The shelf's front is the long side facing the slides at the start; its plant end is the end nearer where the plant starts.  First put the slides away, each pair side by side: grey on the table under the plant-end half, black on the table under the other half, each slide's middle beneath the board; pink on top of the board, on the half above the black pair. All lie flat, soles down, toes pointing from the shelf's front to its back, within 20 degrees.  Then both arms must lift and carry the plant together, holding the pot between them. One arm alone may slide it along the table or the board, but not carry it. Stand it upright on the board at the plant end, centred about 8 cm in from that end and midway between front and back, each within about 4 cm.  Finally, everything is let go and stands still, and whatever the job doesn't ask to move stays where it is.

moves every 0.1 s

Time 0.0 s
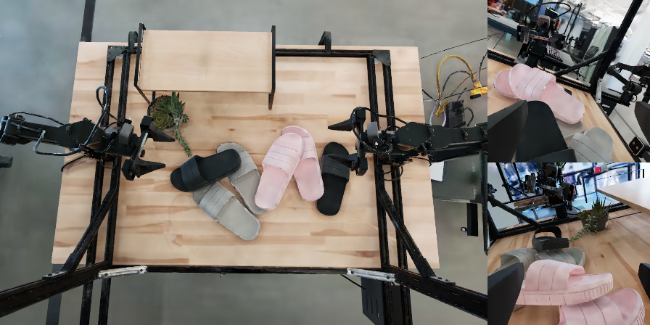C580 R558701303401514507510519598080 L452695293599496486486462409080

R498500499499500495500 L502501500501500504500
R497500497497501491500 L504502501501500509500
R490499492495503481500 L510503502501501519500
R483498489495505472500 L516505503501501528500
R474498484494508465500 L526507503501502536500
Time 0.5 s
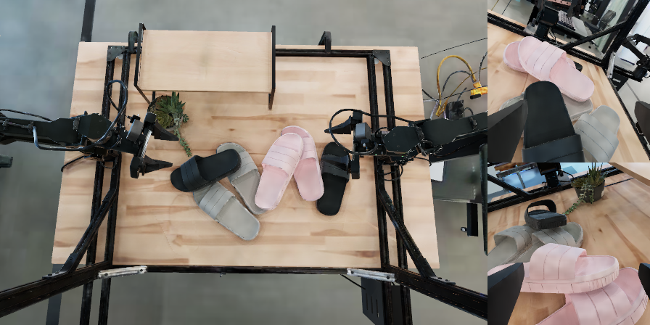C580 R553700300411544510520520596080 L457696294595527485497461408080

R469500480494510461500 L533510504500502541500
R469501479495510462500 L540513505500503543500
R472501481496510465500 L544514504501504543500
R482502486497507475500 L544513505500504541500
R489502492498506484500 L541512504499503540500
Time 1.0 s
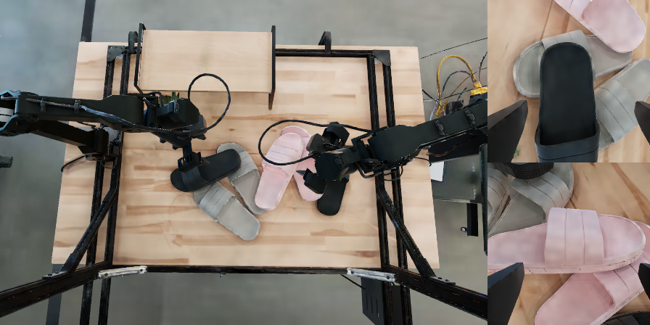C580 R541701291451586516544508590080 L478704296550585481520467408080

R496502497500503493500 L535512505499503536500
L529512504498503533500
L519510503498502523500
L511508502499501515500
L504504501500501507500
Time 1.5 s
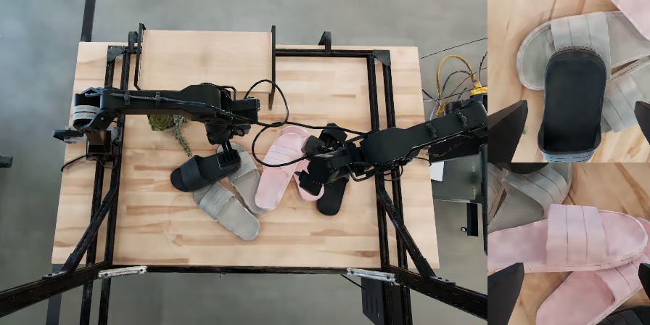C580 R541701290455588517545506589080 L488709298510597477529475408080

L501502500
hold
hold
R496506501 L503507499500499498500
R492512502 L505514498500499497500
R486525506500500502500 L510527495501498493500
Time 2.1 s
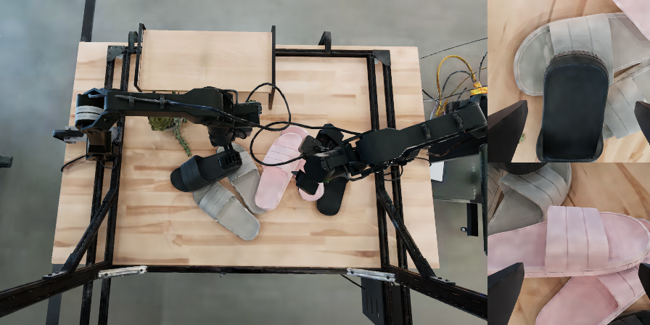C580 R539705291455587517546506589080 L490713297512597478529475408080

R482535507499499503500 L514537492502498490500
R482533507 L513540491502498492500
R485526505 L510535492501498495500
R490519503 L503524494
R492514502 L497516495
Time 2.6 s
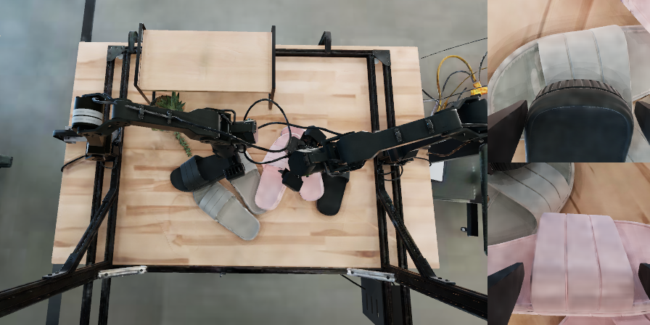C580 R532719294453587516545508589080 L494729293522596480529474408080

R495508501500500500460 L497507497500500500460
R498503500500500500460 L499503499500500500460
R500501500500500500460 L500501501500500500460
R500501500500500500460 L500500501500500500460
R500494500501500500460 L500494500500500500460
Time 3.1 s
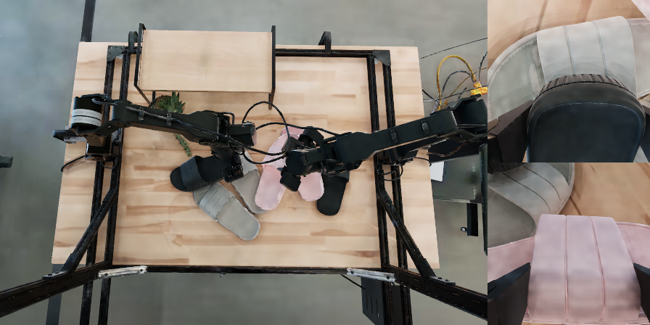C580 R531720294453587516545508589065 L493730292522596480529474408067

R500488500500500500460 L500488500500500499460
R500481500 L500481500
R501478500 L500478501
R500485499 L500486501
R500495499 L500496501
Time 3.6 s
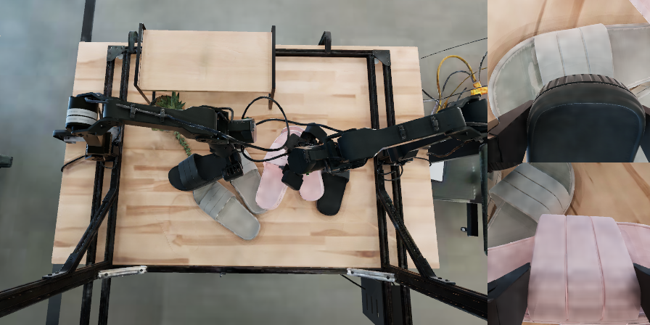C580 R531713294453587516545508589065 L493723292523595480528474408067

hold
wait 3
R498493504503499500490
R497487508507498499490
R496470518514495498490
R496458527519493496490
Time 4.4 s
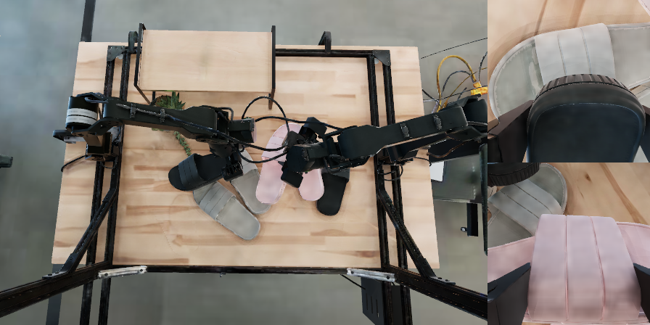C580 R529705299453585525541496591065 L493723292523595480529474408067

R496455539515486495490
R497460545508479494490
R496466547501474499490
R495468546497472504490
R489473553497478507490 L502497499503505500490
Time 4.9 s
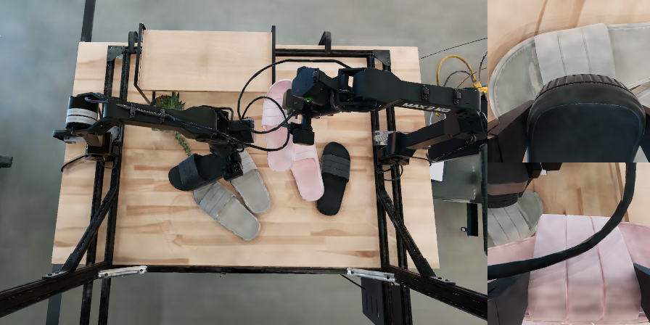C580 R526687322446584511504489599065 L493723292522595480528474407067

R484474560499484509490 L504494497505510500490
R477484563498494508490 L508487495511521500490
R472492563497500507490 L510484494515530501490
R465499559493504509490 L511480492518537499490
R461501557491505512490 L510480492518539499490
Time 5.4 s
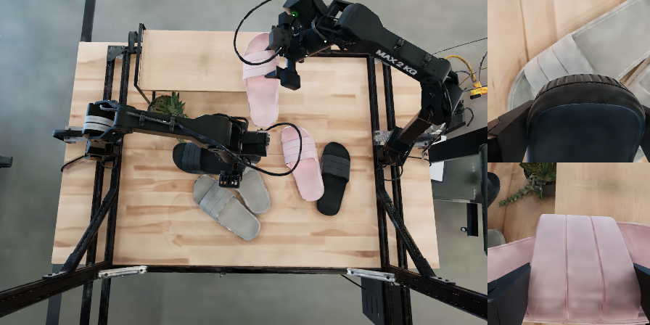C580 R512682353434575502500498600065 L498716289516598492482495402067

R458503553489505514490 L515477490517539495490
R458506551488505515490 L517474490517539492490
R461510548488504515490 L518475490512536489490
R465512547488504515490 L518478491507533489490
R473512538490502512490 L516497497507532496490
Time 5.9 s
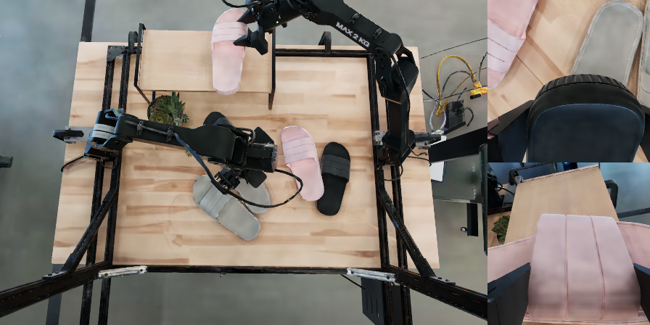C580 R493688378417556495507519598065 L506705284528596499428520434067

R480512532492501510490 L514514502510532502490
R485515518496500505490 L508540509514533511490
R488517509 L503555513517534517490
R493516503 L499556516515531519490
R497514502 L497551519512528518490
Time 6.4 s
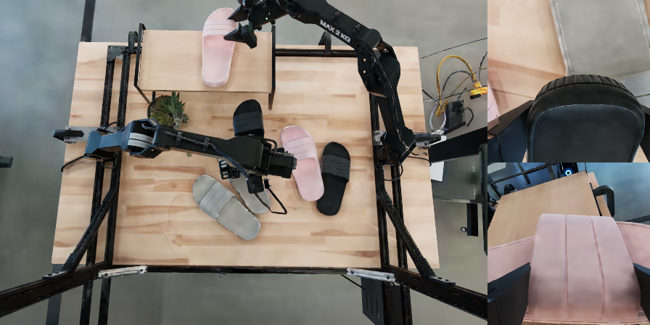C580 R487697384414551493507525596065 L507727288506599509401507487067

R499508501500501501516 L498535524507517511490
R500504501500501500516 L500522528504507505490
R500501501500500500514 L502518539
L503521550502499501490
L503519551
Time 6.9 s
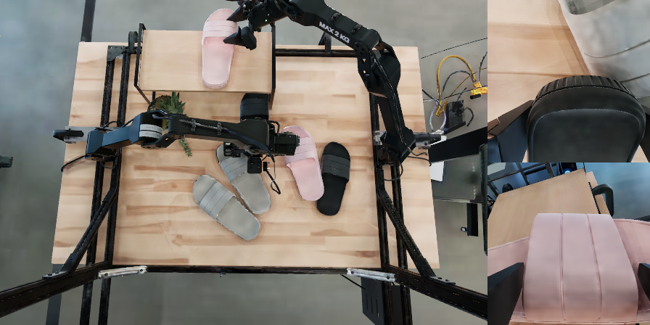C580 R486698385414550493507525596079 L508738307500599513400500498067

L503515545
L504508539
L504507539499501500490
L503506534
L503505527498500499490
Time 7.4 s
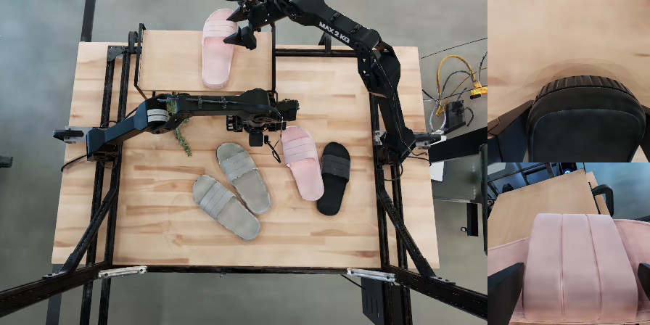C580 R486698385414550493507525596079 L509742326499599512400500498067

L503503519
L503503515
L503501510500500500514
L502501505500500500514
L501500502500500499512
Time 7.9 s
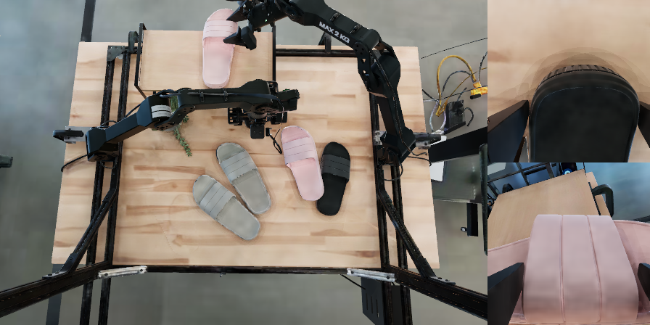C580 R486698385414550493507525597079 L510743330500599510400500498078

hold
hold
hold
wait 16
R505495501 L499493497
R510489502 L500487495501500498500
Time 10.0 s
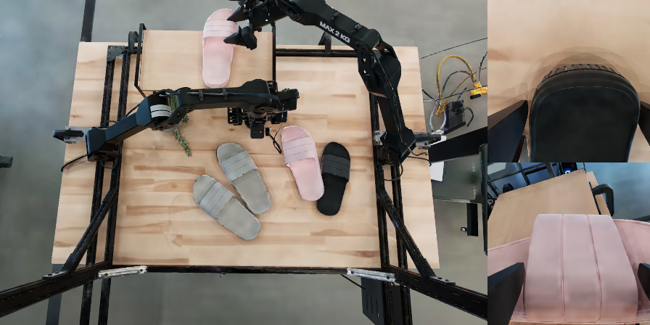C580 R487697385414550493507526596079 L510742330501599510400501498079

R518483500503501498500 L496478492501499497500
R523482496506502496500 L492474490500498496500
R532485487511502492500 L483473488498496496500
R539489479513502489500 L476471486496494496500
R543496463508500486500 L467473485495492496500
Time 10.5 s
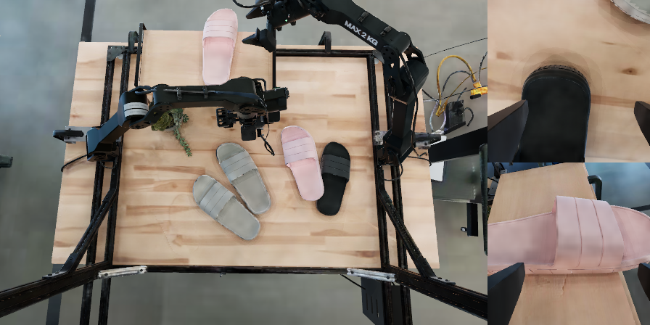C580 R503689379421561502511510599079 L502728324507599508401508491079

R543502451503499484500 L463474485495490495500
R541509441498498483500 L455474489495483494460
R540512438496497483500 L450473493493478493460
R540516439496496484500 L444474503491467491460
R540516439497495484500 L442476510490458491460
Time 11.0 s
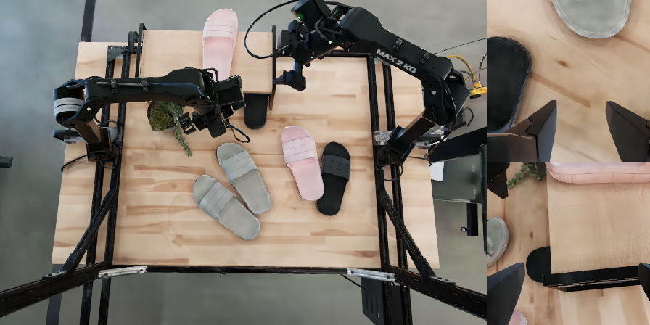C580 R523693349441581496507510599079 L479714322518598503414517452028

R540518440499493485500 L439478515490452489465
R540520440499492486500 L438480517491452488480
R540523441498490486500 L436485518494455486500
R540523441497489487500 L434489519497458484500
R538522447497489489500 L434500516500459482500
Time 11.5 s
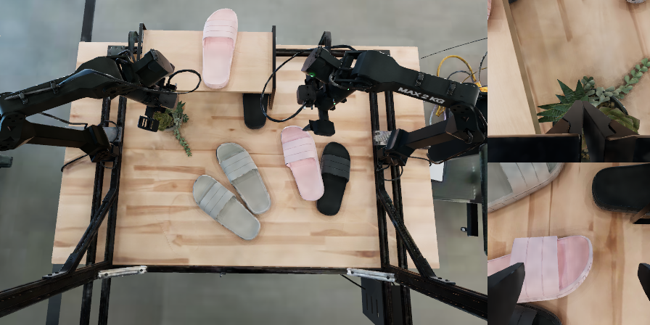C580 R543703319464592485493513599079 L447705331536592515480524405000

R536520454498489490500 L435510513501458481500
R527514470499492493500 L444526508499458480500
R518509482499495495500 L453537505497459479500
R507504493 L467544504496464480500
R503502497 L477544505495468481500
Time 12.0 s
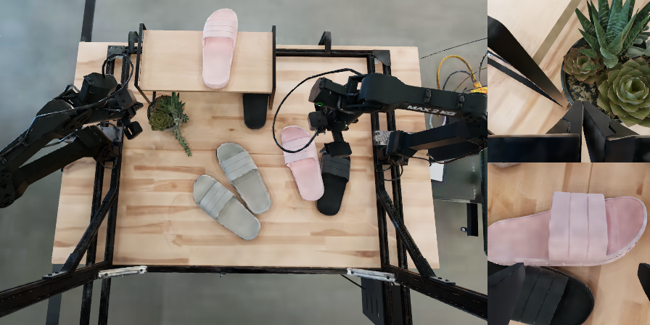C580 R553709307474595480484516597079 L423720335546577544554515417000

L488533504497478486500
L493521504498486490500
L497508502500494495500
L499503501
hold
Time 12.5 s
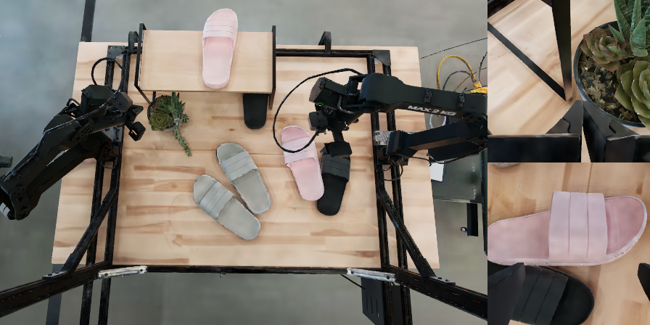C580 R553709307474595480484516597079 L420727336547572550568506427000

hold
hold
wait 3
R497506499 L499506501
R496513498 L499513502
R492527496501500500500 L503518502
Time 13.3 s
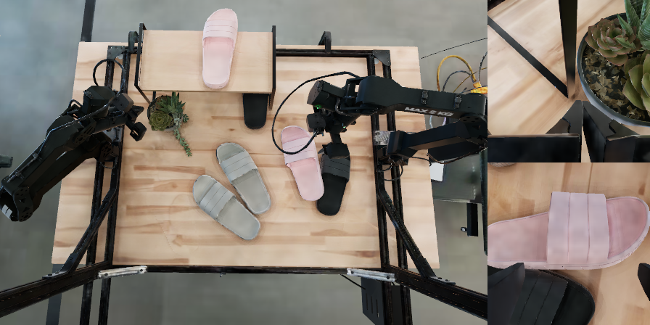C580 R552712306474595480484516597079 L420731337547572551569506427000

R488537495 L506518502
R489535494 L510512501
R491527495501501500500 L512506500501500500500
R495520496 L514501499503499498500
R496516498 L514501500503499497500
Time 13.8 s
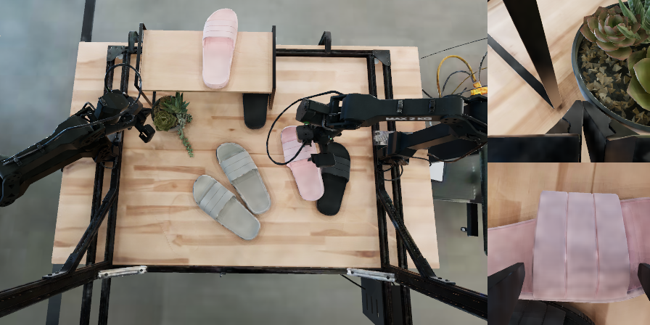C580 R548727304474595482485514598079 L426735337548570553569507428000

R497508499500500500460 L516499500504499497500
R499503499500500500460 L518498500504499496500
R500500500500500500460 L518498499504498496500
R500500500500500500460 L518499499504498496500
R500494500500500500460 L520499498504499495500
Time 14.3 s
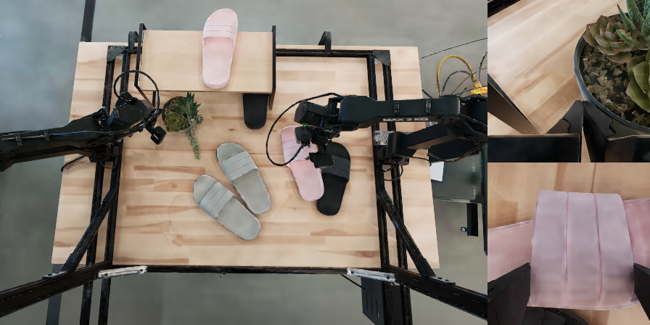C580 R548728304474595482485514598066 L435734337551563558571507430000

R500488500500500500460 L519499499504498495500
R499481500 L519499499504498496500
R499478500 L519499499504499496500
R500486500 L519499499504499496500
R500495500 L519499498504499496500
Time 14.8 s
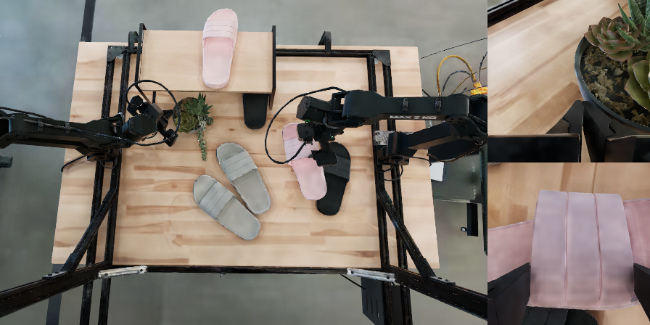C580 R548721304475595482485514598066 L444735336553556564573509432000

L518498498504498495500
L518498498504498495500
L506497499503499497500
L495496501
L493498501
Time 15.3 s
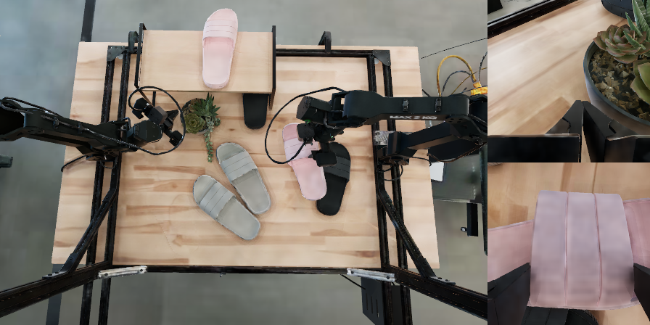C580 R548721304474595482485514598066 L447733336554550567575508434000

L497500500
hold
hold
hold
R492499503498501501490 L499494499
R485499505495504503490 L498488499
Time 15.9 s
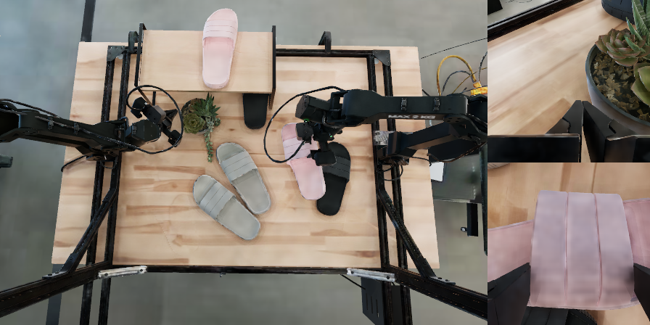C580 R546721305473594481486516598066 L446732336554550567574508434000

R470491512492507509490 L494479489502505501500
R458482516489508515490 L490474480504509501500
R451466520493505523490 L486470468504517503500
R449454521498503529490 L484468461504522504500
R450450524503502530490 L493462451500529504540
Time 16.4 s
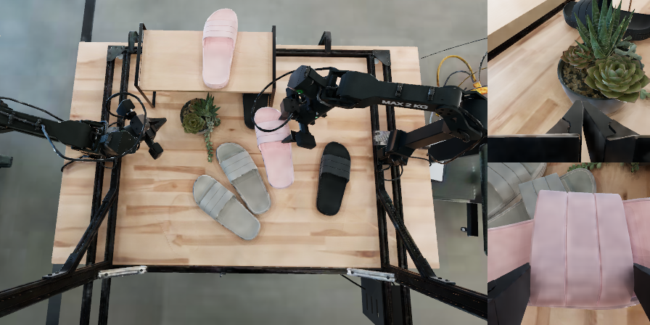C580 R524707314441577476488522597066 L441717322569549553554514417004

R451452526505503529490 L502458444496534505540
R466466533503506518490 L507454440494535504540
R479478539499509508490 L507454439495535503540
R494489551495511499490 L506454439495534502538
R502498557493512494490 L506455438495534502524
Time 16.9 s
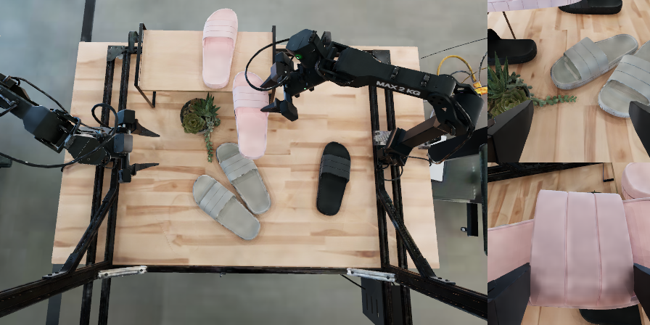C580 R512695334424564486499520598066 L445694291583556500496506400075

R504502557496507496490 L505459443496532502508
R503504554 L504463449496530502500
R502504552 L502474464497522501500
R502504552 L501483477499514500500
R502504547 L500492490500505500500
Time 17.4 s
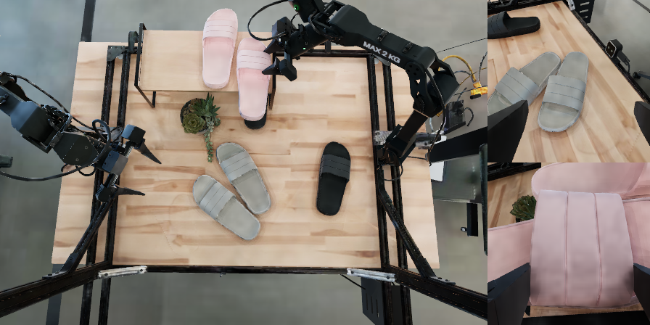C580 R514697361425565487504523597066 L446680272576557467459502409079

R502503542 L500496497
R501502539
R502502538
R501503532
R500503526
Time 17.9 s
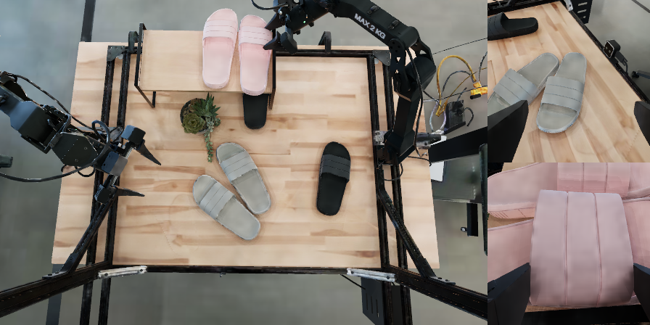C580 R514698379425565487503523597066 L446680272575557467459502409079

R500502520
R500500516
R500501509501500499516
R500501502500500499516
R500501500500500500514
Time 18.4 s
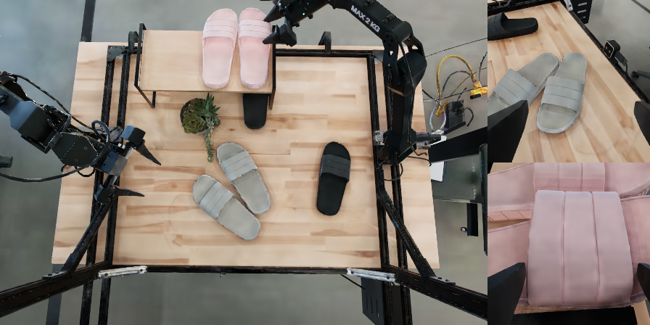C580 R514699384426565487503523597078 L446680272575557467459502409079

hold
hold
hold
hold
R504494501
R508488503
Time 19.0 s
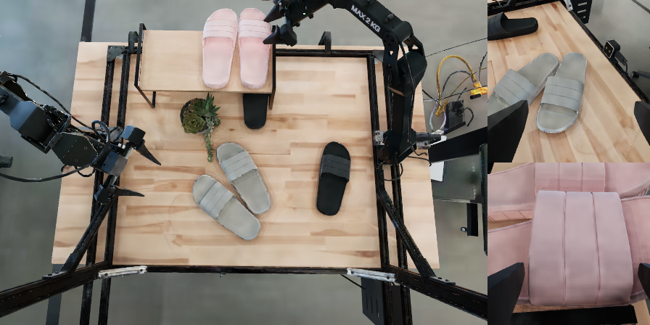C580 R515698385426565487503524597079 L446680272575557467459502409079

R507482500501500500500
R505480495502500500500
R500477482505500501500
R497474474507501502500
R496474467507501502500
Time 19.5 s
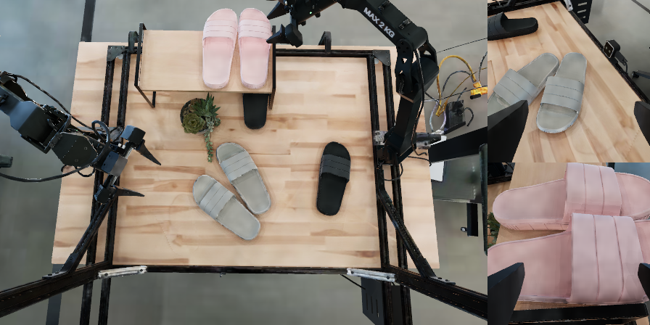C580 R516686377425565491503516599079 L446680272575557467459502409079

R498473464507501503500
R495479457506503502500
R491484451504504501500
R483502446499506496500
R477514444495508493500
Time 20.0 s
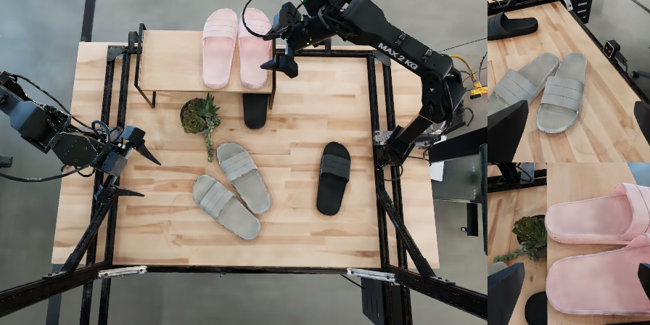C580 R510680353425567500509510599079 L446680272575557467459502409079

R472527443492511489500
R472533445492512487500
R470539447494513489500
R470542448496513490500
R467546456500515497500
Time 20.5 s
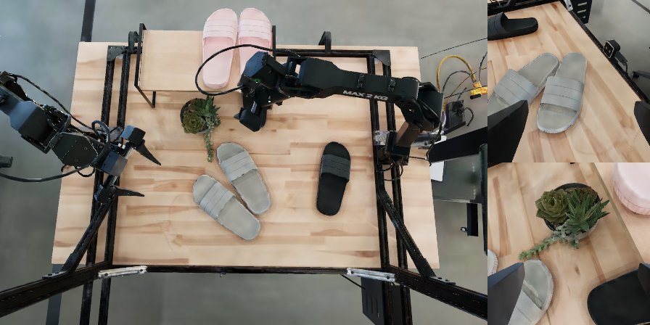C580 R496699325440580508532515594079 L446680272575557467459502409079

R463549462503516503500
R463548478504516513500
R466546492504515521500
R478538509505512525500
R488530517506510527500
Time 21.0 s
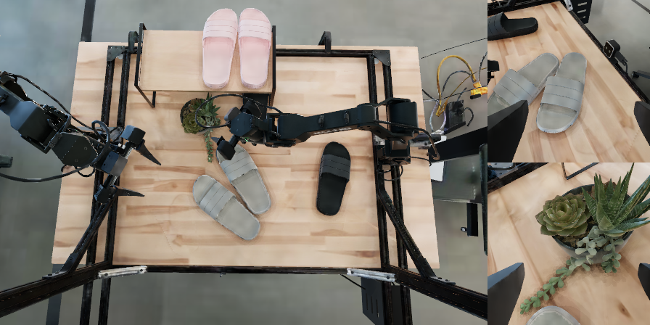C580 R482722319425558530549520585079 L446680272575557467459502409079

R500525524509501522500
R507524524513492517500
R505520519517480506500
R499517513520474497500
R497510508516478496500
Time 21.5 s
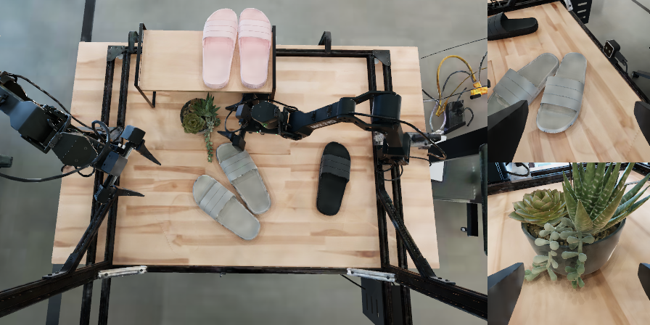C580 R483732329410540518522505597079 L446680272575557467459502409079

R500508504511485497500
R500502502505494500500
hold
hold
hold
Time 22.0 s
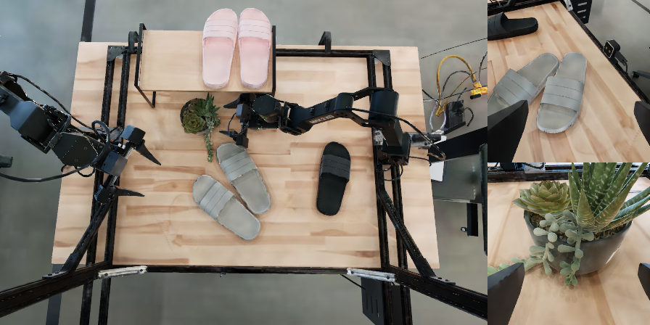C580 R482733330409539513513498599079 L446680272575557467459502409079

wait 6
R492502501
R485504503
R478503504
R476504504500499500500
R479501501500498500500
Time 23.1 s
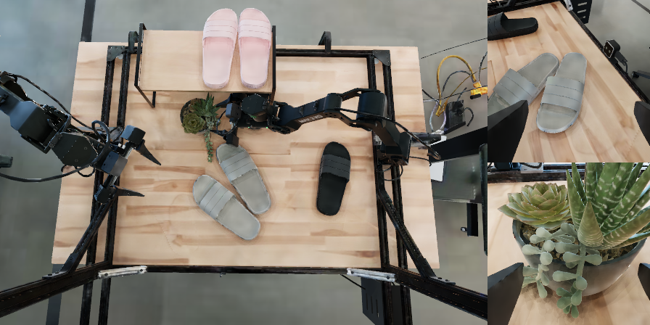C580 R474735331409539512512498599079 L446680272575557467459502409079

R483500499500497500500
R483499495500495501500
R481499493500493502500
R477498491500491502500
R473498489500490502500
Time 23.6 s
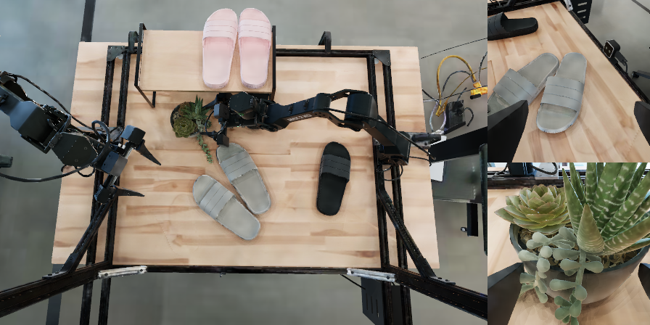C580 R464735328407537502502499600080 L446680272575557467459502409079

R472498487501489502500
R473499487501489502500
R474498486500490503500
R474498484500490503500
R475498483500489502500
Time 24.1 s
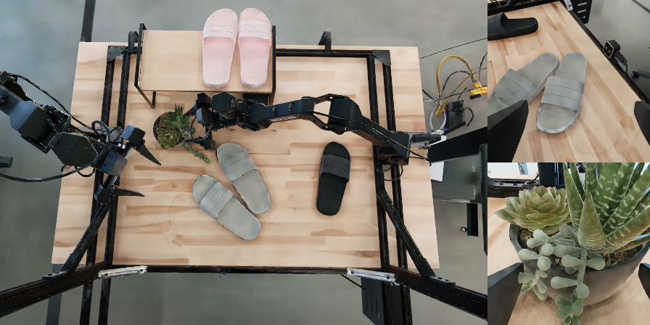C580 R450736321407533485484499599080 L446680272575557467459502409079

R475497483500489502500
R477498481500490502500
R479499481500490502500
R481499481500490502500
R482499484500491502500
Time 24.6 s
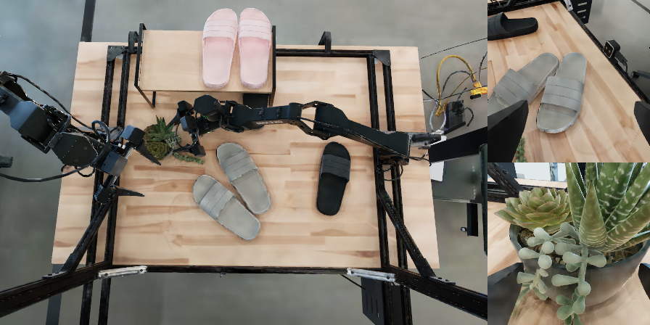C580 R439736312410530469467500594080 L446680272575557467459502409079

R492499491500494501500
R502499499
R505500501
R502499501
hold
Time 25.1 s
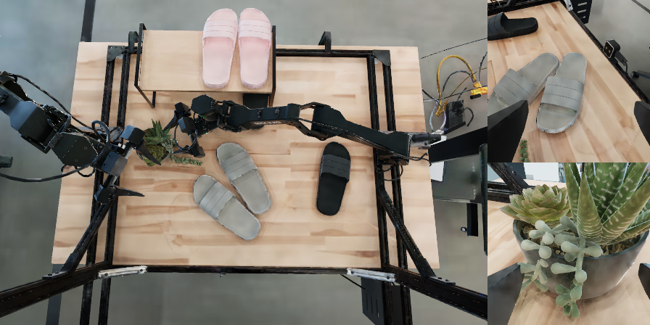C580 R439736311411530465464500593080 L446680272575557467459502409079

hold
hold
hold
R506498502
R513497506
R524496508499501499500
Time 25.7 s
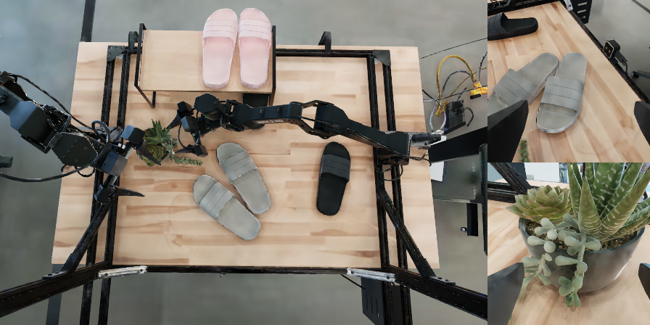C580 R442735312411530465464500593080 L446680272575557467459502409079

R531494510499501498500
R540494502498502490500
R545492494497503484500
R552492489497504482500 L505504501500498503500
R556495489497505481500 L510506503499495507500
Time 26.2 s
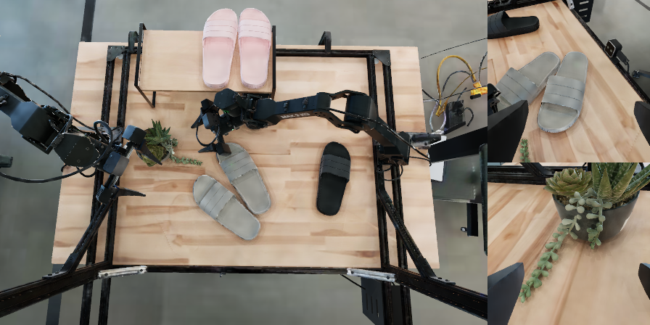C580 R464730311418547468469510595080 L447681272575559468460501408079

R561496489498505482500 L523515509498488516500
R564496488499506483500 L532522515496483522500
R567495487499506485500 L543528520495480527500
R569496488500507486500 L548532522494479529500
R569495489501508489500 L552533523494480528500
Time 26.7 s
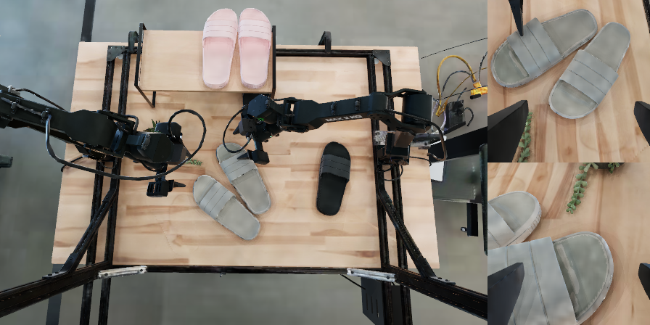C580 R497726305430567476483517597080 L467695281550585483495484401079

R569495487501508490500 L552533522494481527500
R570495487500508490500 L552532522493481526500
R570495488500508490500 L551532522492480526500
R570496489499508490500 L545529520491481523500
R570496489499507490500 L538527517492482520500
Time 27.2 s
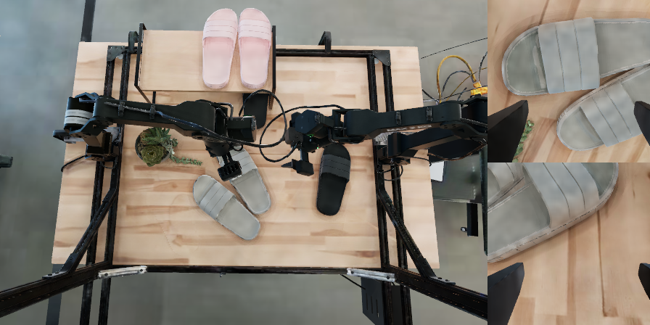C580 R532722299439578485499518598080 L492712293515597483536478409079

R570495489498507489500 L525520512494488514500
R571496489497507487500 L514514508496492509500
R571495490495506485500 L506506503498497504500
R571493490495505485500 L502502501
R564494493496505486500
